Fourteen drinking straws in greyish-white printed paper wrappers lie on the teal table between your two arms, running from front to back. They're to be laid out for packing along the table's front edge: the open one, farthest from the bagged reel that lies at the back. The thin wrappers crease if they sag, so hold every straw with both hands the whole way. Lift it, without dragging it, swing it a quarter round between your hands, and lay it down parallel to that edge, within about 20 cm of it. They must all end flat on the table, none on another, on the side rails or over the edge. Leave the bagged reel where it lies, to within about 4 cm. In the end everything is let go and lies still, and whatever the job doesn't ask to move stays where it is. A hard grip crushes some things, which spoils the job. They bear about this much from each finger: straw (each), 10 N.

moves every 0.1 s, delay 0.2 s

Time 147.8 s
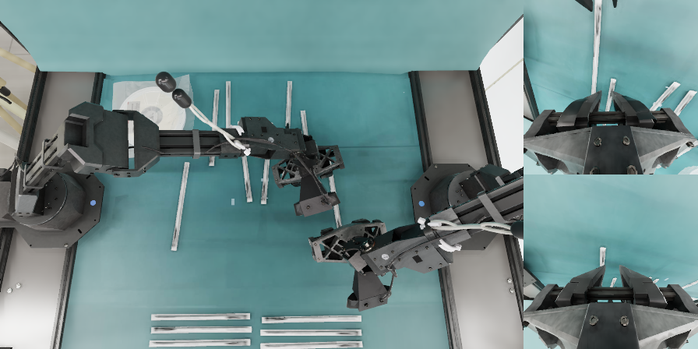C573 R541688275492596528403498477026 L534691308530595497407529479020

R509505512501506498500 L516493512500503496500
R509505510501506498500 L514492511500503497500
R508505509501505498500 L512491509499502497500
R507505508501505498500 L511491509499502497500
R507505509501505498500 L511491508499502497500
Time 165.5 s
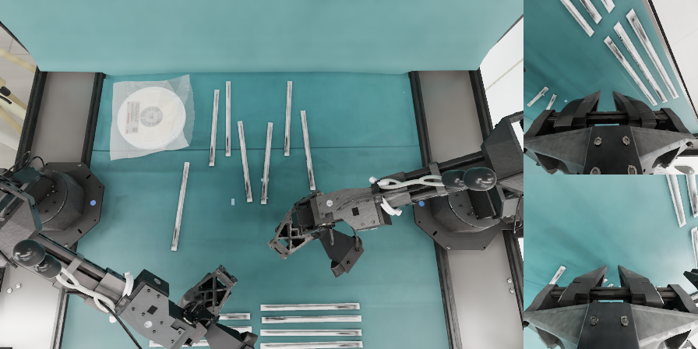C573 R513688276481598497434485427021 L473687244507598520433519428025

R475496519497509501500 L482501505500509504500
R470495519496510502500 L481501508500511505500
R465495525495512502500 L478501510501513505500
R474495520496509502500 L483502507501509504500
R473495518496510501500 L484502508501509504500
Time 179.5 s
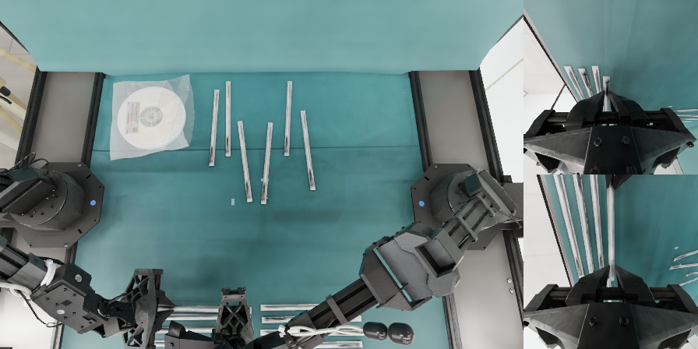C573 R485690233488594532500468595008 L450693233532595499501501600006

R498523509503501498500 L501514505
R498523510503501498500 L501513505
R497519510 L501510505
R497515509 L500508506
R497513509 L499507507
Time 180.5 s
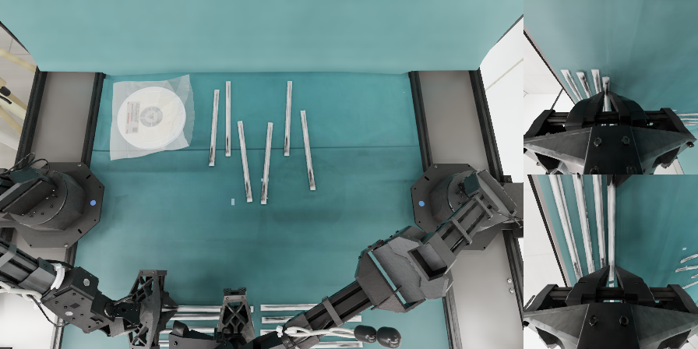C573 R485697233490594534499466594008 L451697233532595499500501600006

R499502503 L500502503
R499500502
hold
hold
hold
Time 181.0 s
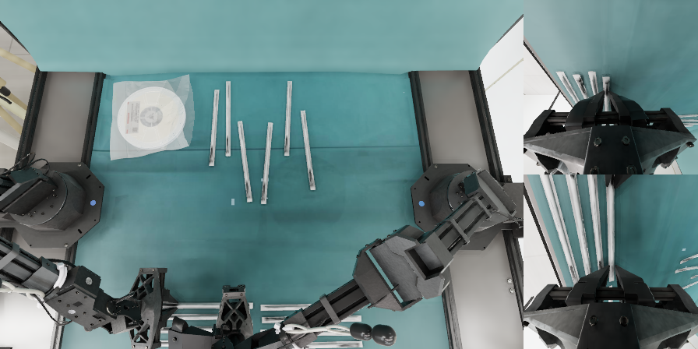C573 R484697235490593534500466594008 L451698234531595500499501600006

R499499500500500501513 L500499500500500499515
R500500500500500500513 L500500500500500500515
R502499498500500500508 L498500499500501500509
R504499496 L497500497
R505500495 L497500497
R504500496 L497500497
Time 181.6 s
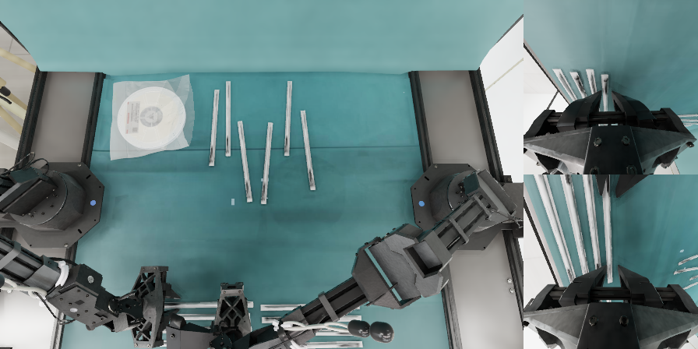C573 R483697236489593534501465594020 L452698235532595500498501600020

R504489497 L497489498
R503478497 L498478498
R503473501499497500506 L502473500500497499506
R501469506497494502506 L506473500499495499506
R504476520496489502500 L511479505498490499500
R506484532495485502500 L514483510498485499500
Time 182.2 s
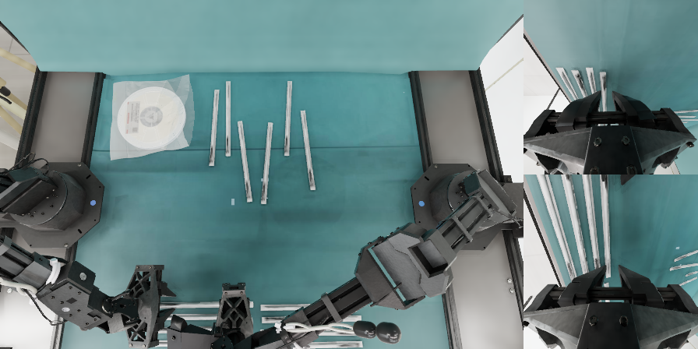C573 R485692236490593534497465594025 L450692236530595503497498600025

R504489532496488502500 L516487510498486499500
R504492536496489502500 L517489512498486499500
R508495536496486501500 L519491515498484499500
R508495534496487501500 L519492516498485499500
R507496536496488501500 L521492517498485499500
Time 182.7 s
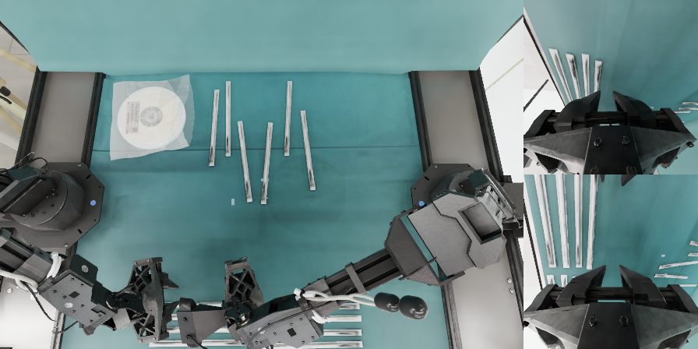C573 R489689249482595526477470593026 L454690242528596508478498597025

R508497539496486500500 L521494519498484499500
R508498538496487500500 L521495519499485499500
R508498540495488500500 L521496521499485500500
R509499539495487500500 L522497522499484500500
R508499538495487500500 L522497523499484500500
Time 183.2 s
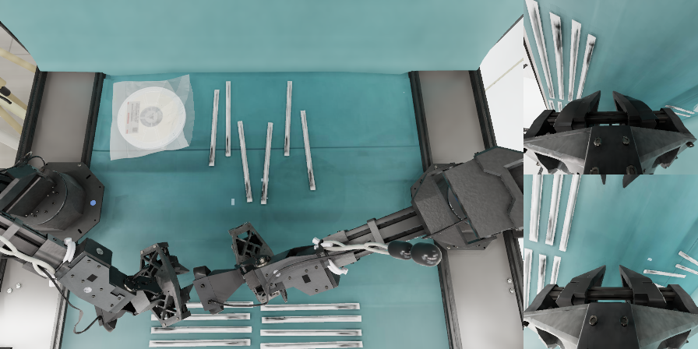C573 R492688263478596517459475588026 L460688249526596512460500592025

R509499539496488500500 L523497524499484500500
R508499540496488500500 L523497525499484500500
R508500540496488499500 L523497525499485500500
R509501540495488499500 L525496527499484500500
R509501540495488498500 L525497527499484500500
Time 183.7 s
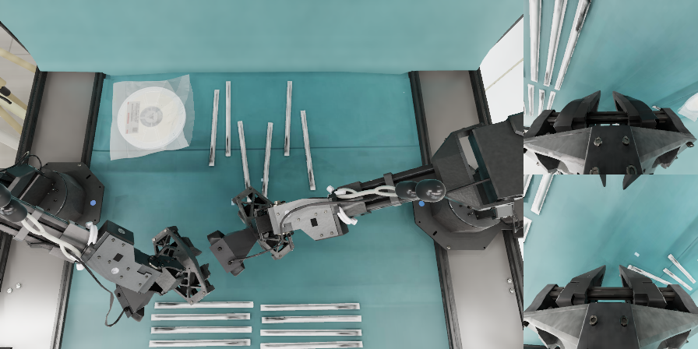C573 R496687280476597507440480578026 L468688260521596516441499581025

R508501539496488499500 L524497526499484499500
R509501539496488498500 L525496527499484499500
R509501539496487498500 L526496529499484499500
R508502536496489498500 L526496527499485499500
R507501537495489498500 L527496529499484499500
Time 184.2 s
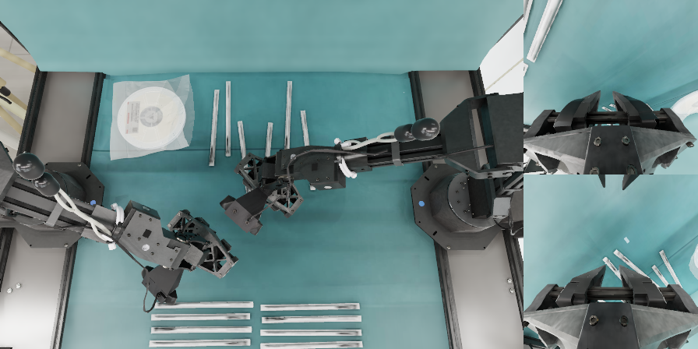C573 R499686297478598498424485563026 L476688271516597520425499566025

R506502538495487497500 L528497530498483499500
R504504534496489497500 L525497527498485499500
R505509535496488496500 L526499529499483499500
R504511536496485496500 L528500530499482499500
R504511530496488496500 L524500525499485499500
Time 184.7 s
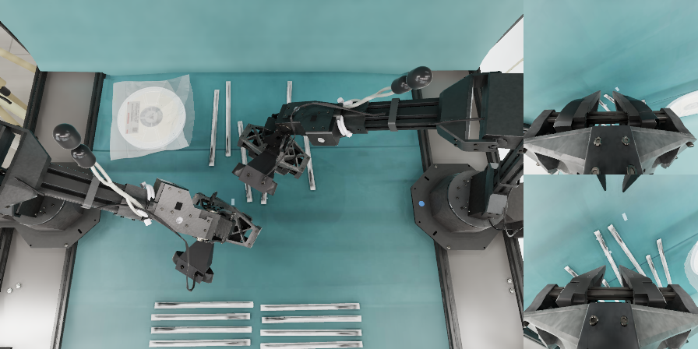C573 R502685314483598490412489546026 L485688283510597522412499547025

R503510529496489496500 L524499525499486498500
R502510524496488496500 L524498523499486498500
R502510522496489497500 L523498523499486498500
R502509518497493497500 L517497517499490498500
R501508514498494498500 L515496515499491498500
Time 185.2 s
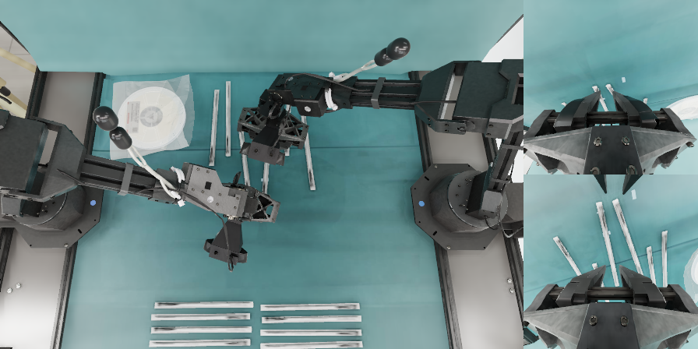C573 R503688327491598483403495524026 L494691294504597522403498526025

R500508511498493498500 L515495512499492498500
R501508511498494497500 L514495513499492498500
R501507510498495497500 L513494512500493498500
R501506509498496498500 L512493511500493498500
R501507508498496498500 L512494510500494498500
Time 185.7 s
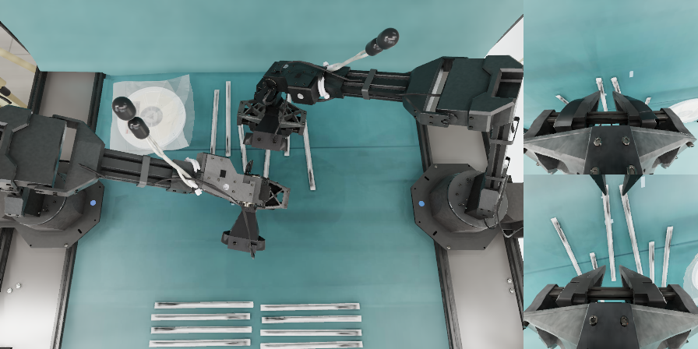C573 R504688332495598482401498515026 L498691299502598522401498516025

R501507509498496498500 L512494510500494498500
R501507508498496498500 L512493511500494497500
R501507506498498499500 L509493508500495497500
R501506503 L508493506500497497500
R501506502 L506493504499498498500
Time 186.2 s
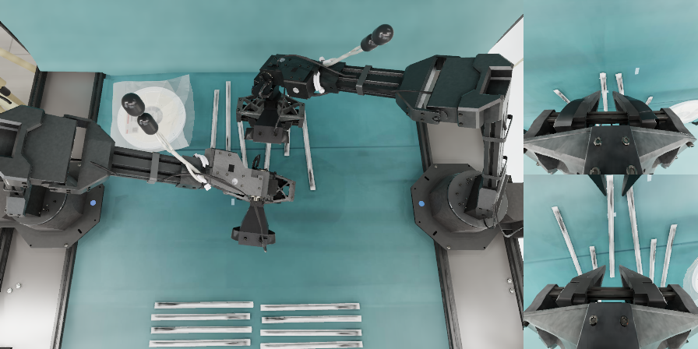C573 R504688335497598481400499509026 L500692301500598522401498510025

R500506501 L507492504500498497500
R500506501 L506493505500498498500
R500506501 L506493504
R500504501 L505494503
R501502500 L503495502
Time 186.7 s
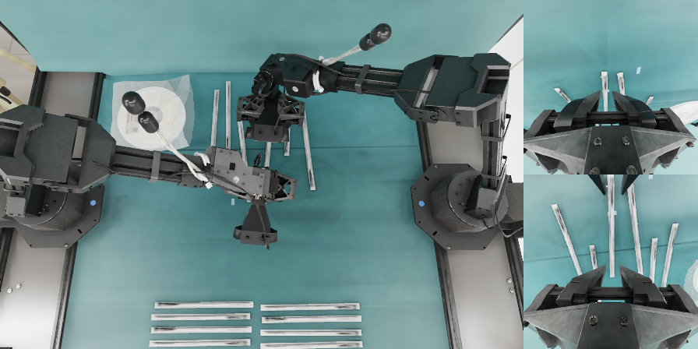C573 R504689335498598480400500509026 L501691302501598521400499509025

L501498501
L501498500
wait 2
R500508500 L500505502
R500513500 L500510503
R500513500 L500513503
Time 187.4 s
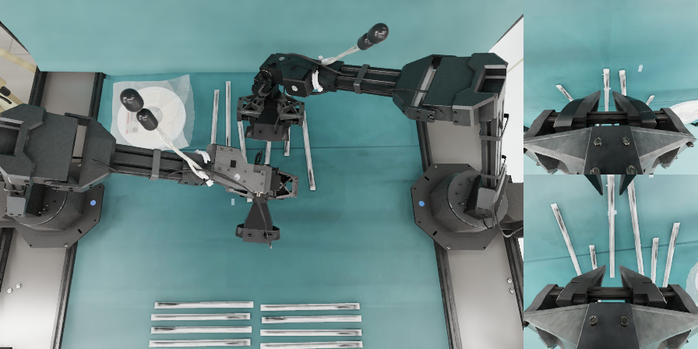C573 R504690336498598479400500509026 L501690302501598521400500508025

R501512499 L498515503
R502511499 L496516501
R502511498 L496515500
R503510498 L495515499
R503510498 L494516499
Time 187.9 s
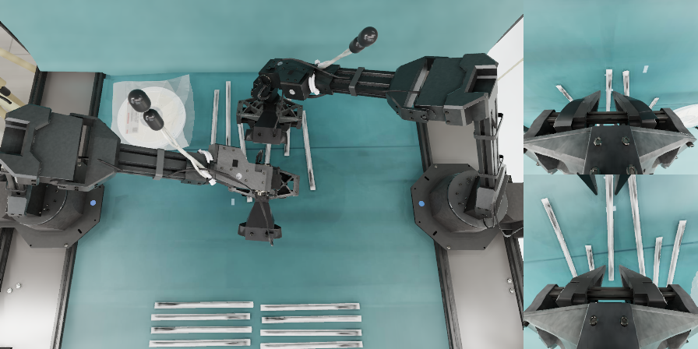C573 R503695336498598479400499509026 L503693303503598521400502507025

R502510498 L495515499
R502507498 L494512499
R502503498 L494509499
R503502498 L494508500
R502502498 L494508500
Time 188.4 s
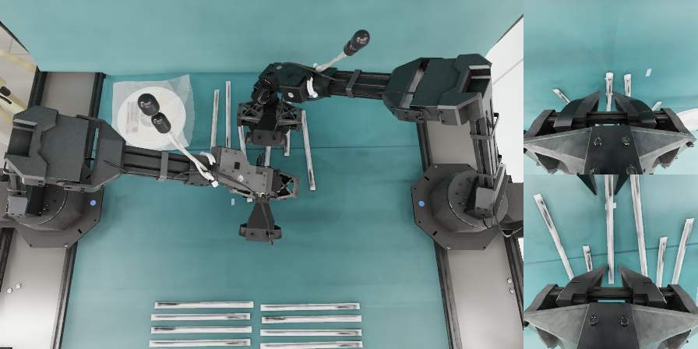C573 R503698336498598479400499509026 L503696303503598521400502507025

R502502499 L494508499
R502502499 L494507499
R502501499 L495505500
R502501499 L497503499
L498502499
hold
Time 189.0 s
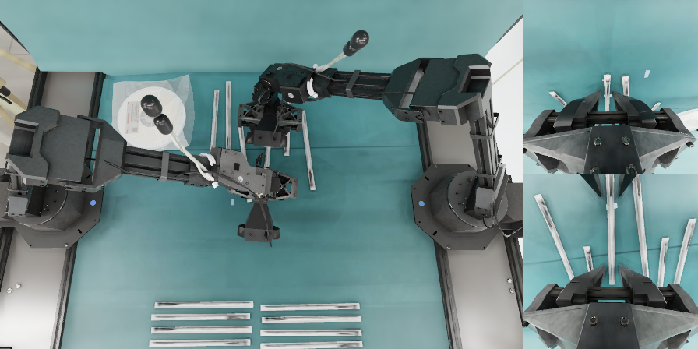C573 R504698336498598479400500509026 L502698303502598521400500508025

hold
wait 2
R500499500500500500482 L500500500500501500482
R500500499500500500482 L500500500500501500482
R500500500500500500490 L500500500500500500490
hold
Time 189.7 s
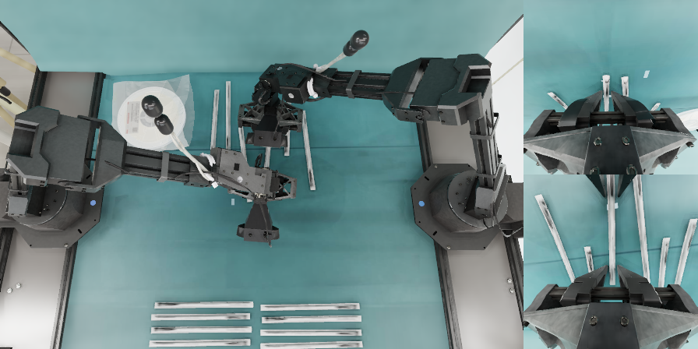C573 R504698336498598479400500509008 L501698303502598521400500508007

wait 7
R499485500 L500485499
R499470500 L500470499
R498472500 L502470499
R496479501 L506475500500500497500
R496487501 L507483500500500496500
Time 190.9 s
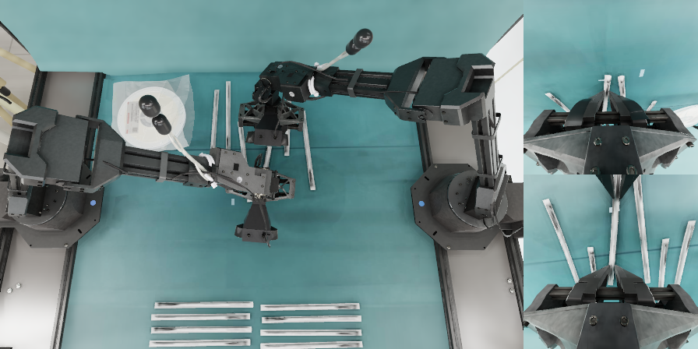C573 R505695335500598478400502509007 L500696303499598522400497508007

R496490502 L507485500500500496500
R496490502 L507485500500500496500
R496492502 L507486500500500496500
R497495501 L505489500499500497500
R498498501 L505492500
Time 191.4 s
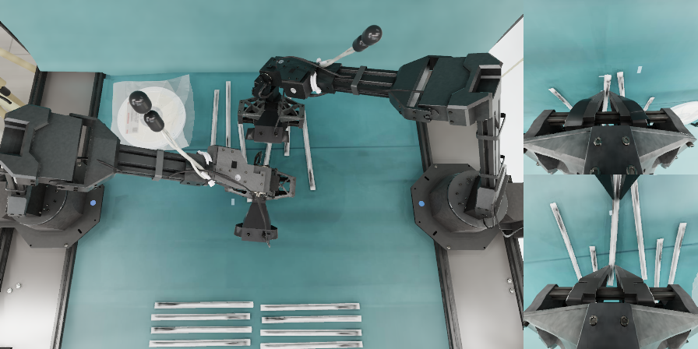C573 R504692335499598478400501509007 L500693303499598522400498508007

R499499501 L503496501
L502498500
hold
hold
hold
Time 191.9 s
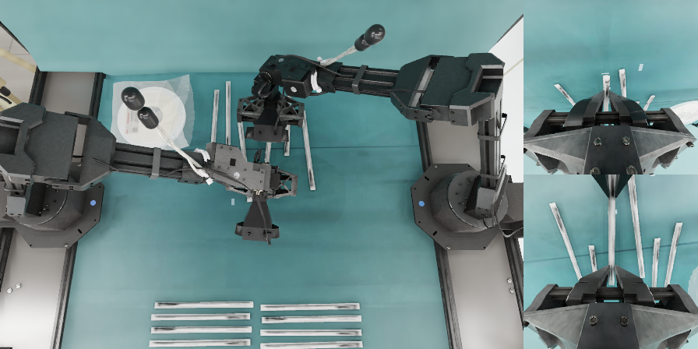C573 R504691336498598479400500509007 L501691303502598521400500508007

hold
R504498495500504500500 L499499496500503500500
R507496490500507500500 L499496491500507500500
R514495478500513500500 L498494482500513500500
R519495468499517499500 L496495472501518501500
R516497470499513499500 L495498474501515501500
R516500468499513500500 L495501474500515501500
R518503466499515500500 L495504474500517502500
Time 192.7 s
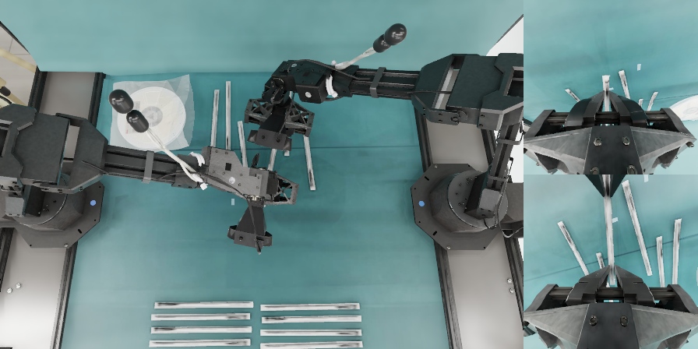C573 R508688330494598481403500526007 L502688298506598521403501523007

R518505466499514499500 L496505475500515502500
R518504463499513499500 L496506473501515502500
R519504460499514499500 L497505471501516501500
R519505460498514499500 L497505472501516501500
R519505459499514499500 L498505472501516501500
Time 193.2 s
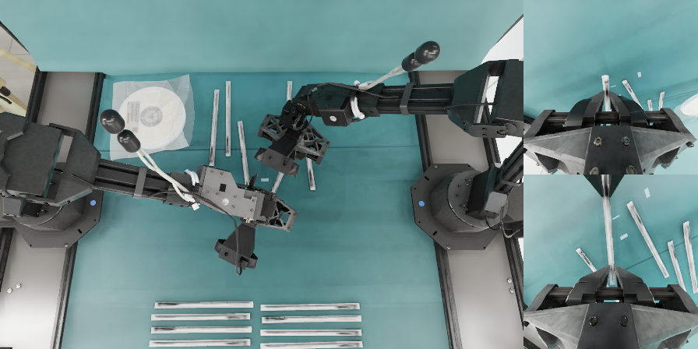C573 R516687315489598483413499549007 L503687286511598519412501547007

R519506459499515499500 L499505473501516501500
R520506458499514499500 L499505473500515501500
R514506470499509499500 L499505482500510501500
R515507471499509499500 L500505482500510501500
R517508467499511498500 L502505480501512501500
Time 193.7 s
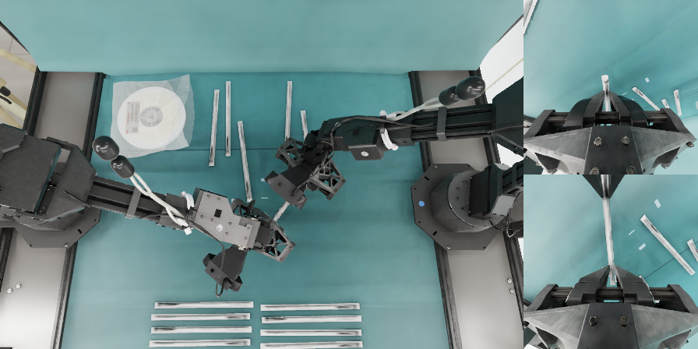C573 R522686301485598485425499566007 L503687275515598516424501565007

R520508460500513498500 L504505475501514501500
R514508470500507498500 L502507482501510501500
R514508471500507499500 L502510483501510502500
R516508469500511498500 L503512484501511502500
R516507467500511498500 L503512481501511502500
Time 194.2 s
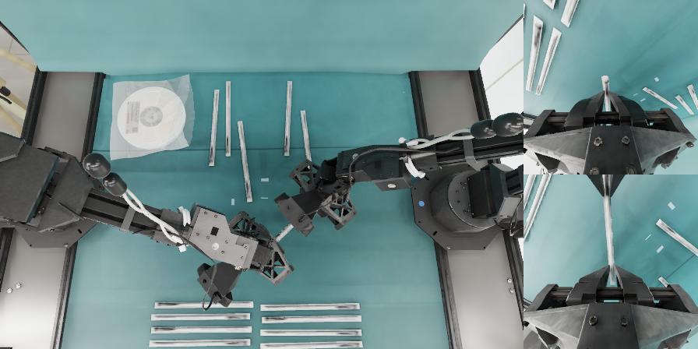C573 R528686288482598487437499578007 L504685266519597513436502577007

R515507463500510499500 L503512480501512502500
R516508463500512499500 L504513480501514502500
R513507470500509499500 L504513486501511502500
R513507470501508499500 L504512485502511502500
R514507467501511499500 L506512485502512502500
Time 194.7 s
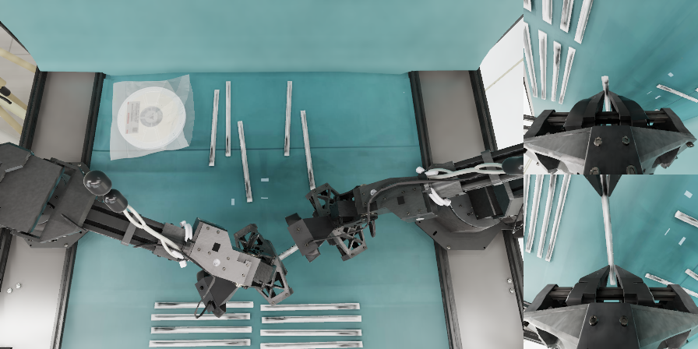C573 R534686272480597490455500590007 L506685255521597509454502589007

R511507473501508499500 L504512488501509502500
R510507471501508499500 L505512487501510502500
R511508469501512499500 L505514486501513502500
R509508476501508499500 L504513489501510502500
R508512474501508499500 L505517488501510501500
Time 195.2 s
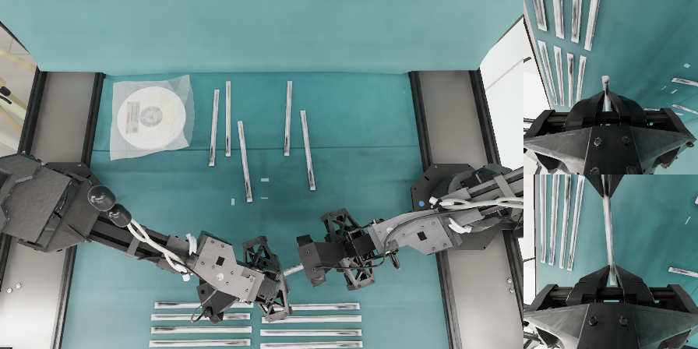C573 R538686260479598493472501596007 L508685249522597506468501595007

R508517472502512498500 L505521485502513502500
R506516474502508499500 L503520487501511502500
R504514476502507499500 L503518489501510502500
R504514479502509499500 L503518491501510502500
R504513480502509499500 L504519491501511502500
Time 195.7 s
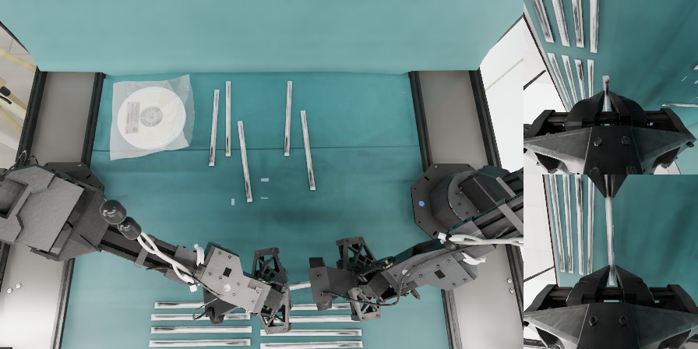C573 R542689247478598496490502599007 L511687243523597502487501599007

R504513483502507499500 L503517492501509501500
R501512491502504499500 L501516496501505501500
R500514497 L500518499
R499517501 L500520500
R499518501 L499522500
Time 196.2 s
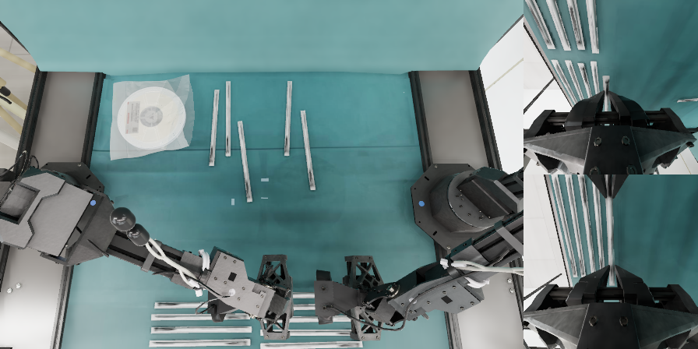C573 R544691241478598499501502600007 L512689240523597499499501600007

R499519502 L499521502
R499518503 L499521503
R499518504 L499522504
R500517505 L498522504
R500515505 L498519505
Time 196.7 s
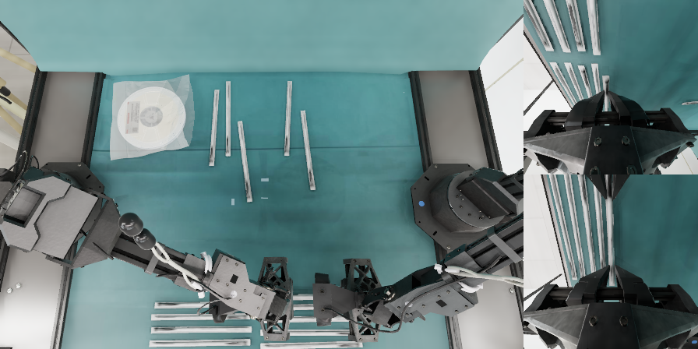C573 R543694239478598498501502600007 L512693239524597499499501600007

R501512506502499499500 L498517505502499502500
R500511506 L497516506502499503500
R502511506503499498500 L497516505502500503500
R501511506503499498500 L497515504
R501511507503500498500 L497514505
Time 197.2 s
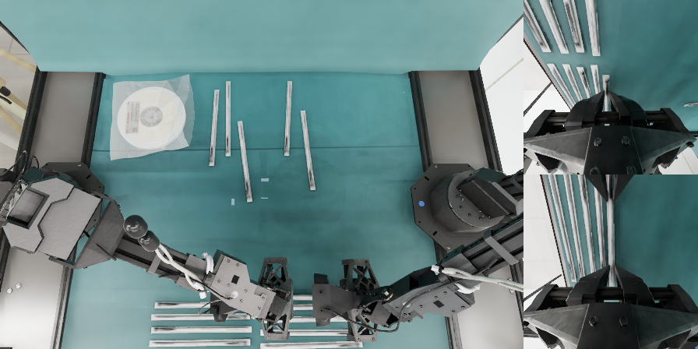C573 R543695239477597498500502600007 L512694239524597499500501600007

R502508505 L498510503
R502505503 L498507501
R502503501 L499503501
R502502501 L498502500
R503502500 L499501499
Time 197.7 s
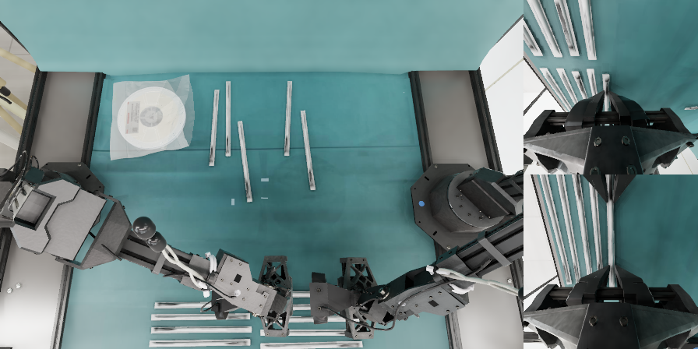C573 R543698241478598500500500600007 L512697240522598500499500600007

R502501500
R502501500 L499501499
R502501500 L499501499
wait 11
R500499499499499500515 L499499500500500500514
R500500499500499500515 L499500500500500500514
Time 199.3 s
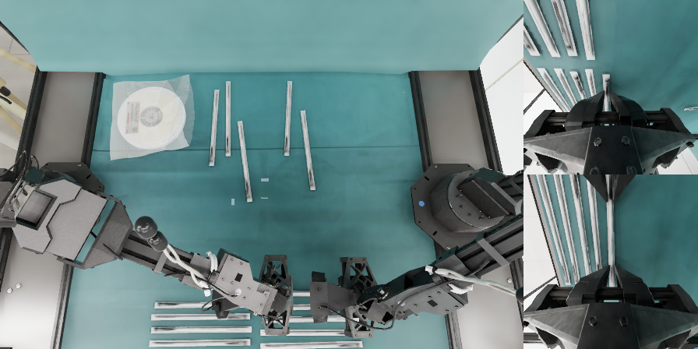C573 R543698241479598500501500600007 L512698240522598501499500600007

R498499499500500500509 L500500500500500499509
R498499500
R498499501
R498499500
R498499500 L500498499
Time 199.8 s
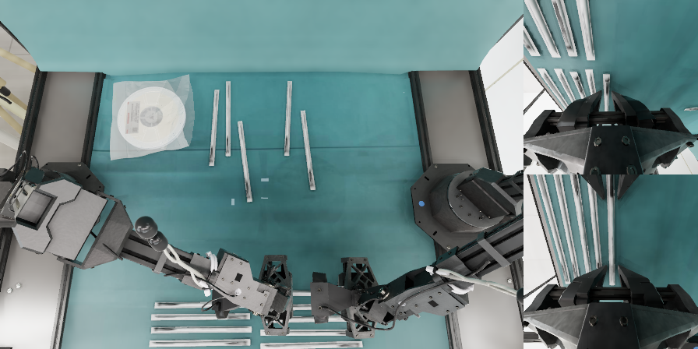C573 R544698241479598500501500600021 L512698240522598500499500600019

R498488500 L500487499
R498477500 L500476500
R497474500498498501506 L497472503500497500507
R497476500498496501506 L497470506499495499507
R498481504498491500500 L490474516498490500500
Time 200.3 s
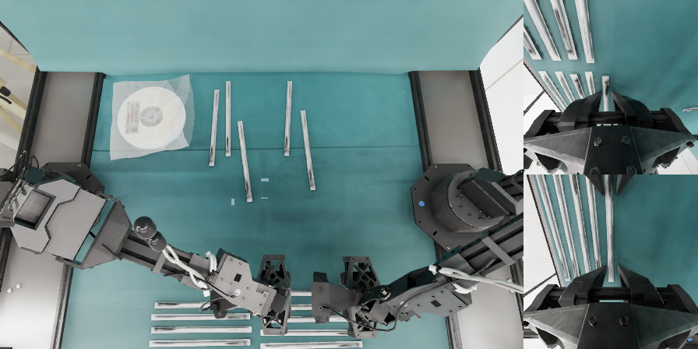C573 R545694242481598501499498600023 L511696241520598502498499600022

R499484508499487499500 L482479526499487502500
R499487508498488498500 L481483530499486502500
R499491510499489498500 L483486535499485502500
R500495511500488497500 L483489538499484501500
R499496512500488497500 L482491539499484501500
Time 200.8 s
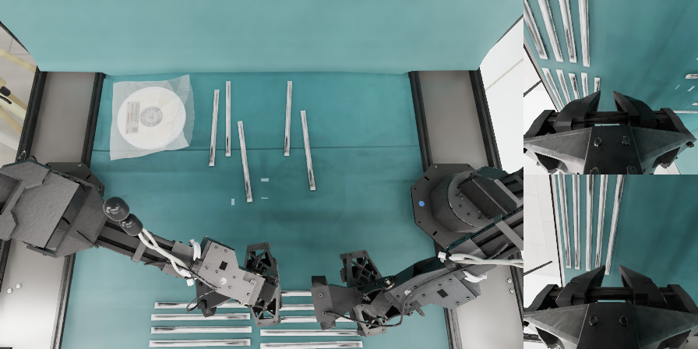C573 R545689243484599498482499598026 L504690248516599503484499599026

R498496512500488497500 L483491540498484502500
R495496512500488498500 L483492541498484502500
R493496511500488498500 L484493542498484502500
R493495507499492499500 L489494530499489501500
R491495507500492499500 L491495531498489501500
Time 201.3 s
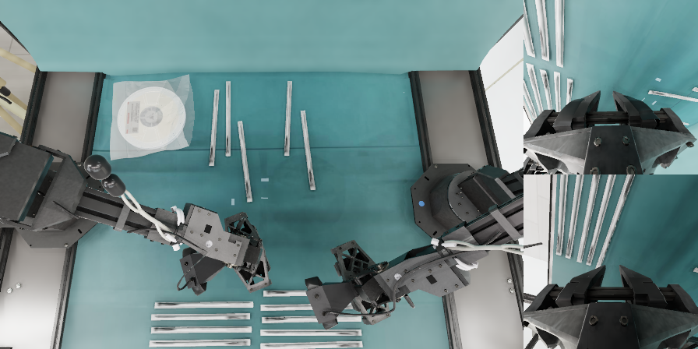C573 R545689249491600497458499591026 L494689266510599505460499592026

R488496508500490499500 L489496534498487502500
R486497511501488498500 L488495541498484502500
R489498508500493499500 L492496532499488501500
R487498509501493499500 L492496532498488501500
R484497510501490499500 L490497535498487502500
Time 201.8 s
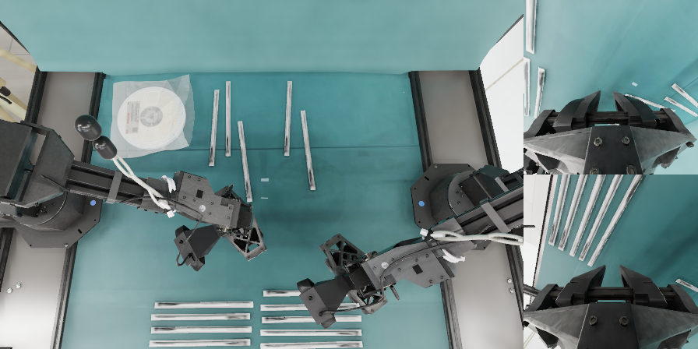C573 R542688252495600497445500584026 L490688278506600505447499585026

R480497513501488498500 L489497542497485502500
R485497510501493499500 L493496533498488501500
R483497511501492499500 L495496532498488501500
R479497514501488499500 L493497534498487503500
R476497517502487498500 L493497539497485502500
